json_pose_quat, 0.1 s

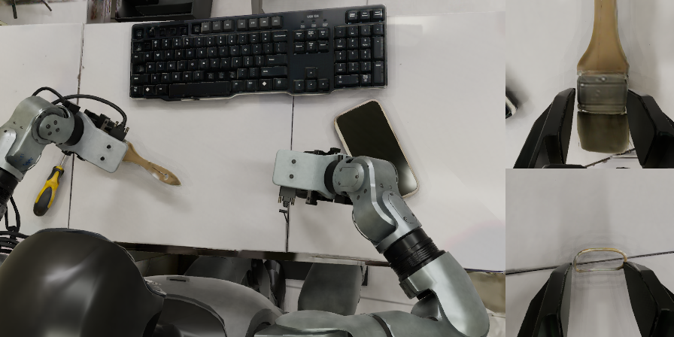R 190 -76 38, 6 67 -74, 99 -12 -3, 37. L 226 238 41, -10 -14 -98, -89 46 3, 37. Camera 146 -200 848, 6 23 -97, 5 -97 -23
{"right": {"position": [0.190, -0.076, 0.038], "rotation": [0.251, -0.703, -0.613, -0.260], "gripper": 0.037}, "left": {"position": [0.226, 0.238, 0.041], "rotation": [0.082, 0.518, -0.851, 0.035], "gripper": 0.037}}

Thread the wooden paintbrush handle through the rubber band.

{"right": {"position": [0.194, -0.059, 0.040], "rotation": [0.274, -0.689, -0.600, -0.300], "gripper": 0.033}, "left": {"position": [0.224, 0.233, 0.043], "rotation": [0.080, 0.543, -0.835, 0.043], "gripper": 0.024}}
